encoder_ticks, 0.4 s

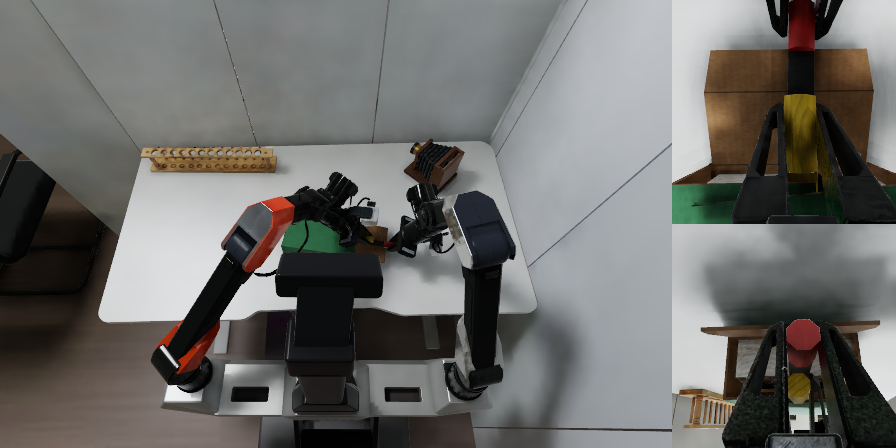R joints 10 118 -60 15 27 116, 330 -169 49, 7 45 -89, -99 16 1, 16. L joints -43 144 -110 25 -34 49, 341 -104 63, -11 -70 -71, -99 14 1, 17. Camera -114 -35 986, 48 2 -88, 2 -100 -1
2165,3390,1362,2224,2354,3363,16,1563,3689,791,2332,1658,2601,17

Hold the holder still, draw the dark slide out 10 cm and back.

2168,3391,1359,2225,2355,3364,38,1574,3663,812,2343,1654,2616,38
